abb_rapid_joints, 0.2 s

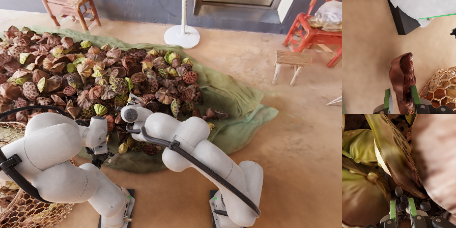R joints 67 47 -22 -93 -22 175 98, 541 320 113, 57 32 -76, -15 -87 -48, 20. L joints -39 -9 63 -165 35 121 97, 142 444 69, -62 16 -77, -75 18 64, 30. Camera -144 -5 1153, 54 1 -84, 2 -100 -1
T_ROB_R: MoveAbsJ [67.0,47.5,-21.8,-93.1,-22.4,175.1,98.2], vmax, fine, tool0;
T_ROB_R: g_MoveTo 19.7;
T_ROB_L: MoveAbsJ [-39.4,-8.6,62.9,-165.1,34.8,120.6,96.9], vmax, fine, tool0;
T_ROB_L: g_MoveTo 30.4;

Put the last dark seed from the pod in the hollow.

T_ROB_R: MoveAbsJ [67.8,46.3,-22.2,-94.5,-22.5,175.1,98.4], vmax, fine, tool0;
T_ROB_R: g_MoveTo 26.0;
T_ROB_L: MoveAbsJ [-39.3,-9.2,62.8,-165.1,35.1,120.1,96.6], vmax, fine, tool0;
T_ROB_L: g_MoveTo 44.0;
